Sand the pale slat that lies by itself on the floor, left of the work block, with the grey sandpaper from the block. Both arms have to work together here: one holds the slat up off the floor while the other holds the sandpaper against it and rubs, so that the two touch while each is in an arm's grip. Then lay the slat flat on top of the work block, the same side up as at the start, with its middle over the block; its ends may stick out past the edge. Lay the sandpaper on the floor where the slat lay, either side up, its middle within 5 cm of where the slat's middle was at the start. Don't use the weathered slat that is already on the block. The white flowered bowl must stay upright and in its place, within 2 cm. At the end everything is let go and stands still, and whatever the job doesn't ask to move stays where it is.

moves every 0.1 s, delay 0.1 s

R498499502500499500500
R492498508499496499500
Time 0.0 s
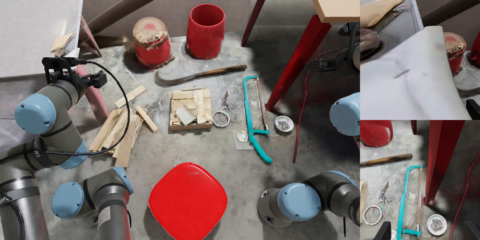C563 R613647365497586551600502504087 L424650365500555584600498501088

R483496518498491498500
R473494528497486496500
R464494537496482496500
R454494545495478495500
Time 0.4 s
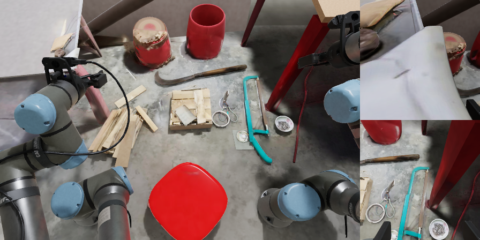C563 R606645371494587548599499516087 L424650365500555584600498501088

R444497552495474495500
R434501557495470494500
R425508561495468494500
R416514564495465494500
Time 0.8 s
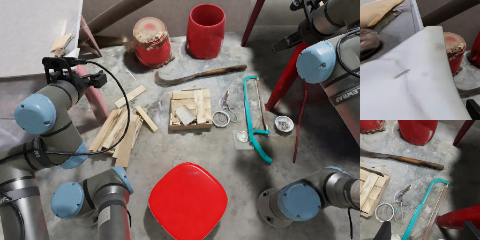C563 R585644389485591539588494547087 L424650365500555584600498501088

R408523564495463494500
R400532563495461495500
R394542559495461496500
R390552553495461497500
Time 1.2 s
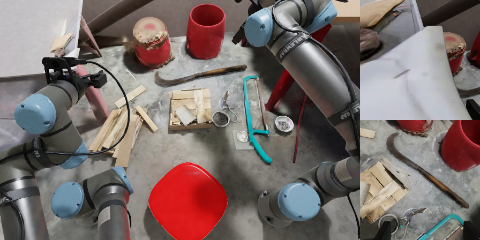C563 R550653411477594525557492582087 L424650365500555584600498501088

R388561545496460498500
R387569537496460499500
R389576528497461500500
R393581519497463500500
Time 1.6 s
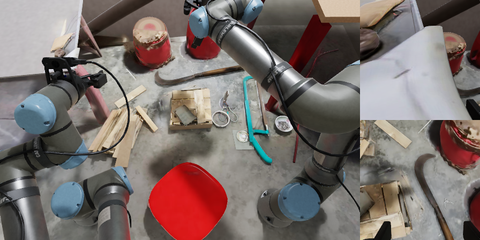C563 R509675425471595507510496599087 L424650365500555584600498501088

R400585510497465501500
R407585503497467502500
R417584495497469503500
R427580490497472503500
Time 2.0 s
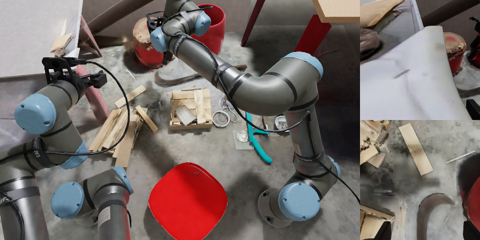C563 R474705427470595490467499594087 L424650365500555584600498501088

R437573487498475503500
R448564485498479503500
R459553486498483503500
R471540489498488502500
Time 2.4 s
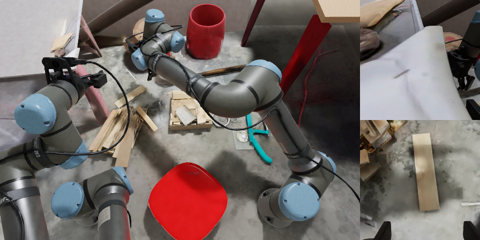C563 R452730422472593478440500580087 L424650365500555584600498501088

R483525492499493501500
R493512496500497500500
R498504498
R499502500
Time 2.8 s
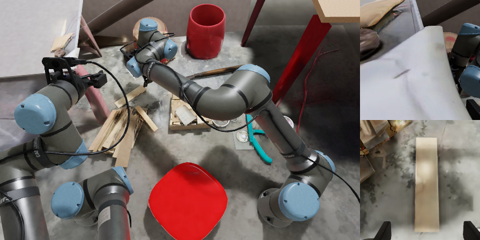C563 R446738419472593475433500574087 L424650365500555584600498501088

hold
hold
R500502499
hold
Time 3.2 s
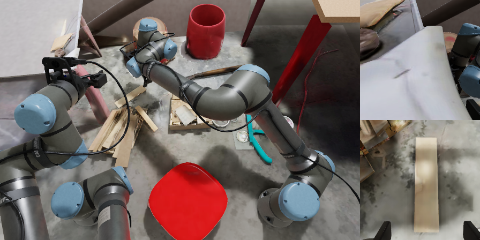C563 R446738419472593475433500574087 L424650365500555584600498501088

R498517500
R495544500500501500500
R495557499
R497539498
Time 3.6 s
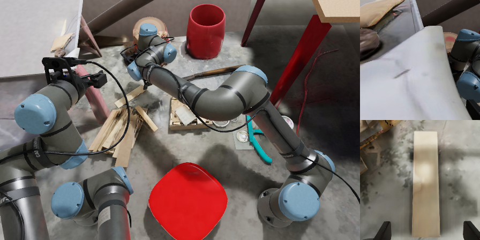C563 R445747419472593475433500575087 L424650365500555584600498501088

R499512499
hold
hold
hold
R501500500500500500460
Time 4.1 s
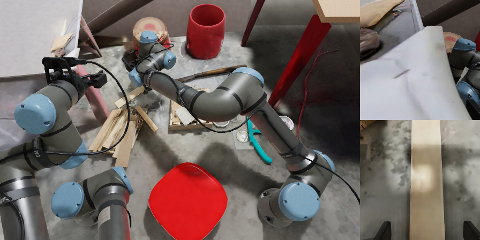C563 R445754419472593475434500575087 L424650365500555584600498501088

R500500500500500500460
R500500500500500500460
R500499501500500501460
R500499500500500500460
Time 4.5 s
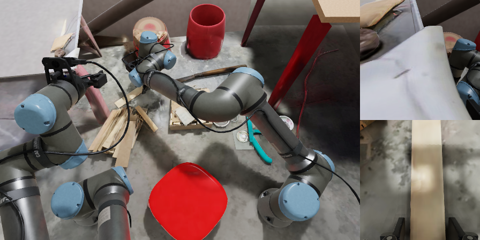C563 R445754419472593475434500575051 L424650365500555584600498501088

R500499500500500500460
R500499500500500500460
R499500500500500500460
R499500500500500500460
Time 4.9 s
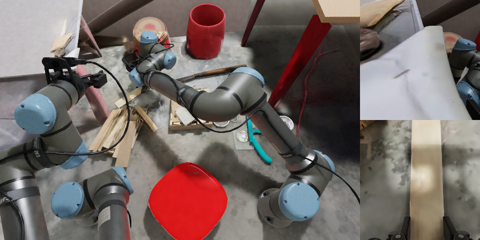C563 R445754419472593475434500575043 L424650365500555584600498501088

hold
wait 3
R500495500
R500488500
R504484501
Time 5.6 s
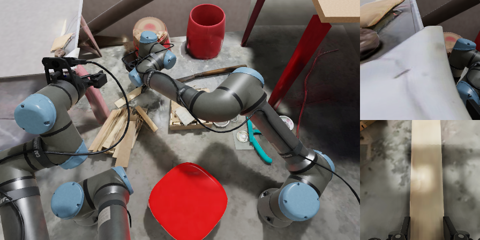C563 R445754419473593475434501575043 L424650365500555584600498501088

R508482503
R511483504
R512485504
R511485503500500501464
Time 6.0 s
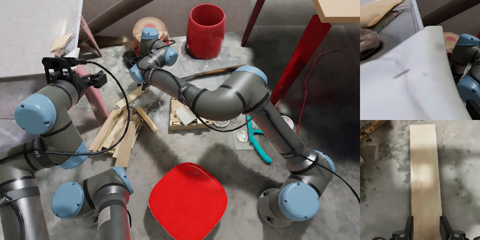C563 R447749419473593475434501575032 L424650365500555584600498501088

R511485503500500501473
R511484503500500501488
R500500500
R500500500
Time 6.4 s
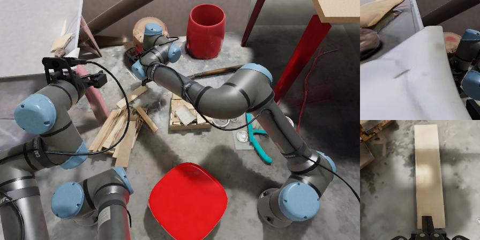C563 R451745420472593475434500575000 L424650365500555584600498501088

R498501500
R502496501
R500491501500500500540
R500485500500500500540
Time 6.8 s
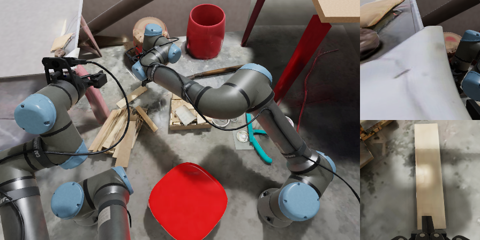C563 R450745420472593475434501575000 L424650365500555584600498501088

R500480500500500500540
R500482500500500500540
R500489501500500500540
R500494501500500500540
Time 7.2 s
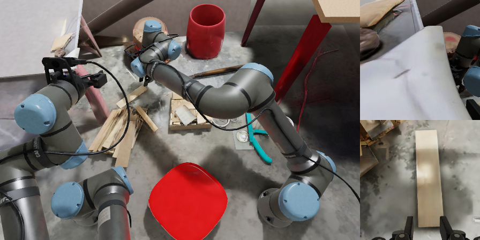C563 R451740420472593474434501575042 L424650365500555584600498501088

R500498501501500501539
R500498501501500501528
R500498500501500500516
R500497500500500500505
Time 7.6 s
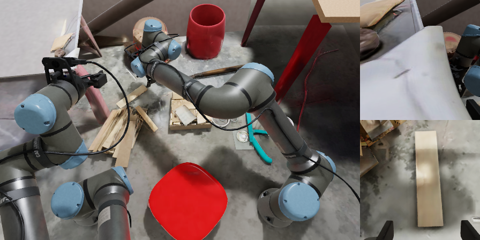C563 R451740420472593475434500575085 L424650365500555584600498501088

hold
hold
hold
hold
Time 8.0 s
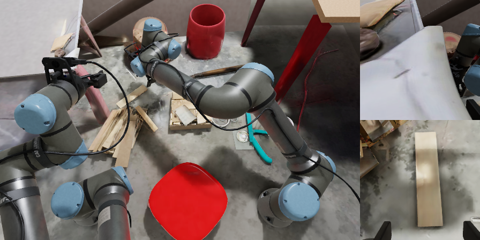C563 R450739420472593475434500575087 L424650365500555584600498501088

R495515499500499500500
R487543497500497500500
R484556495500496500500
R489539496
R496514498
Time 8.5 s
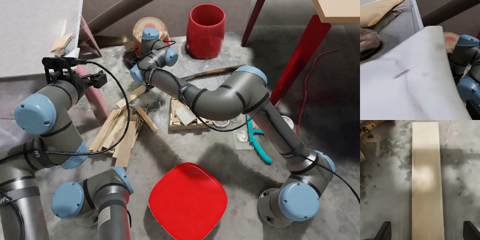C563 R447752419472593474431500573087 L424650365500555584600498501088

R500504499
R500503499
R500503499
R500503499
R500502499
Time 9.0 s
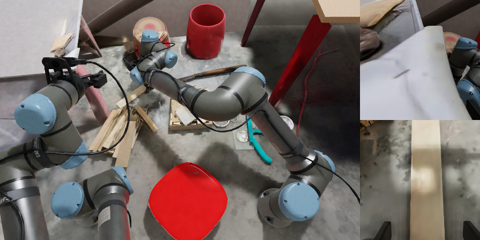C563 R446753419473593474431500573087 L424650365500555584600498501088

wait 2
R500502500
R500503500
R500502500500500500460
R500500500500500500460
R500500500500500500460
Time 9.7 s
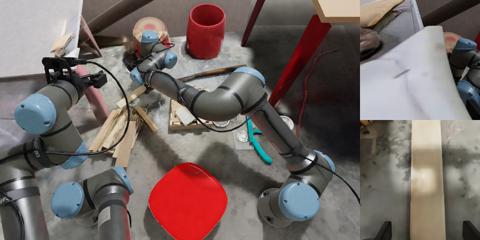C563 R446754419473593474431500573079 L424650365500555584600498501088

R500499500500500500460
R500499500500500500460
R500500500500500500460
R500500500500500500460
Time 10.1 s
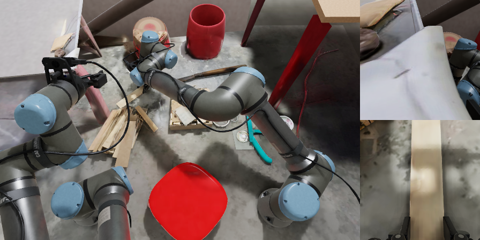C563 R446754419473593474431500573043 L424650365500555584600498501088

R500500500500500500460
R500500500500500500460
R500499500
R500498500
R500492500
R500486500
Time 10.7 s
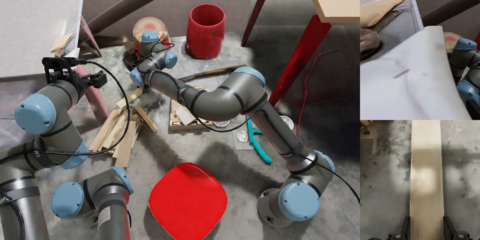C563 R446754419473593474431501573043 L424650365500555584600498501088

R505484501
R509484503
R514487504
R514487505
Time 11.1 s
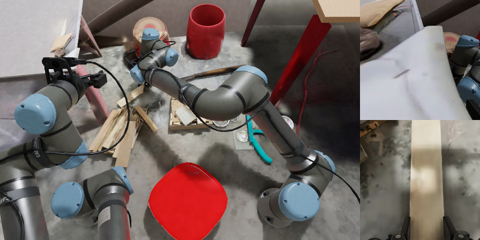C563 R448750419473593473431501572043 L424650365500555584600498501088

R515488504
R511490503
R511490503
R511489503
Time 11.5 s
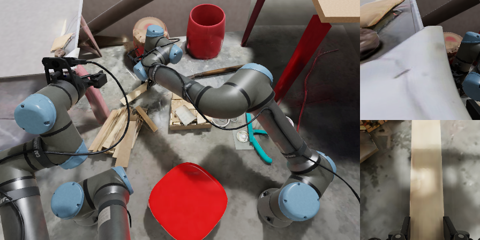C563 R453748420473593473431501572043 L424650365500555584600498501088

R514488504
R514488504
R515488504
R512489503
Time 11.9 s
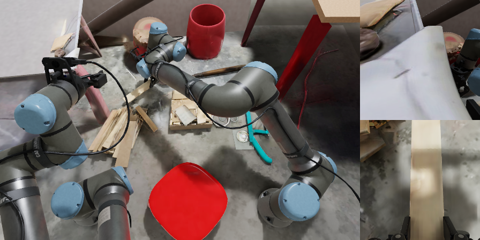C563 R457745422473593473431501572043 L424650365500555584600498501088

R506493502
R502496501
R500497501
R500497501
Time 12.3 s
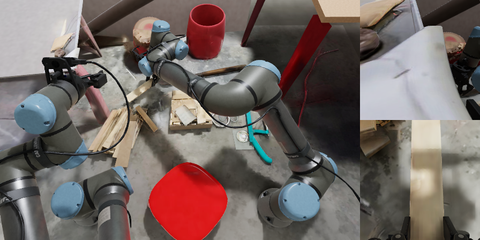C563 R460743422473593474431501572043 L424650365500555584600498501088

R500496501
R500497500
R500497500
R500498500
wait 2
R510496503
R536485510501497500490
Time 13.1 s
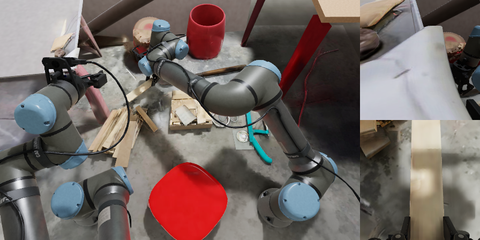C563 R460742422473593474431500572043 L424650365500555584600498501088

R573470516501493499490
R606456518502489499490
R628449512501488499490
R638447502501487499490
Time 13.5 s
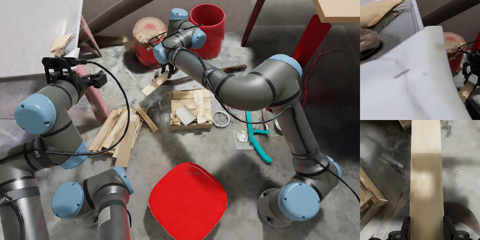C563 R487731428476593473425500566043 L424650365500555584600498501088

R636449491499487500490
R622455482499488500490
R596465479499490501490
R561479483499493501490
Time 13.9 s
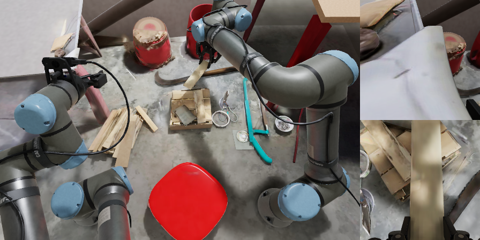C563 R534713427481593469416500554043 L424650365500555584600498501088

R527491492500497501490
R507498498
hold
hold
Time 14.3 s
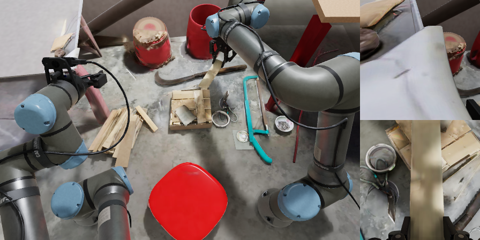C563 R545709424481593468413500550043 L424650365500555584600498501088

hold
L503500499
L511501497500502500500
L522501494499504500500
L533502491499506501500
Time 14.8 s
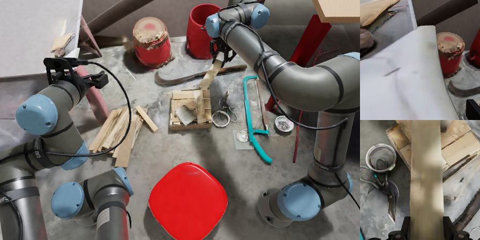C563 R545709424481593468413500550043 L427650364501555584600499500088

L542502488499507501500
L547500484500508501500
L549499481500508500500
L548497478501508500500
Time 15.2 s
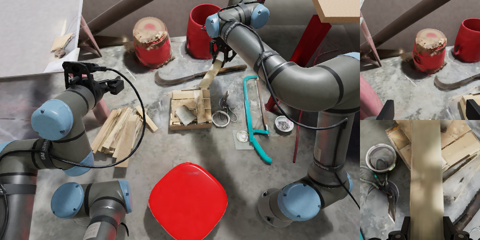C563 R545709424481593468413500550043 L442650360508556583600500491088

L545497478502508500500
L539497479502507500500
L531497482502505500500
L519498488501503499500
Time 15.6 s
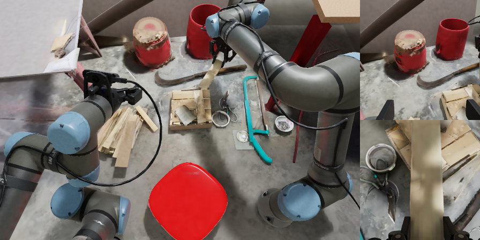C563 R545709424481593468413500550043 L458649353515554583598500482088

L508498495
L502499499
hold
hold
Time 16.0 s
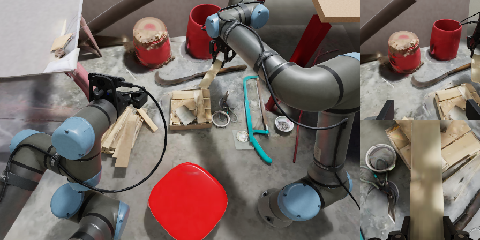C563 R545709424481593468413500550043 L461649351518553583598499480088

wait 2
L501501502
L503505505497498499500
L507510509494496498500
L511516513490493496500
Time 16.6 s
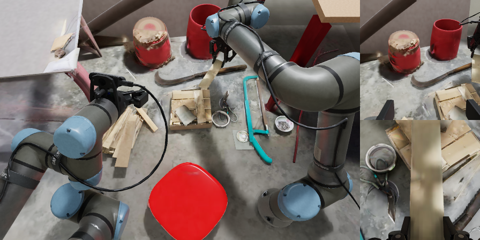C563 R545709424481593468413500550043 L462650352517554582598498481088

L515522516488491495500
L519528519486488495500
L524534521486486495500
L528540521486484496500
